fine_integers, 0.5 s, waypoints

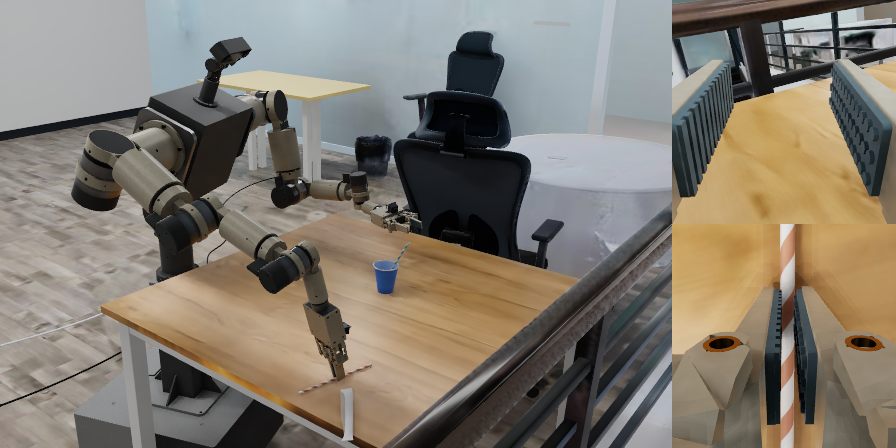R 600 -450 17, 14 20 -97, 83 -56 1, 5. L 603 192 141, 73 -68 7, -67 -73 -16, 40. Camera 1062 -1740 869, -32 88 -34, 94 34 0
59962,-44973,1735,-26611,-14124,-3396,475,60330,19185,14074,16937,-8316,19444,3962

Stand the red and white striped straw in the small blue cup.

59942,-44856,2532,-26576,-14151,-3353,240,60334,19178,14088,16939,-8297,19439,4000
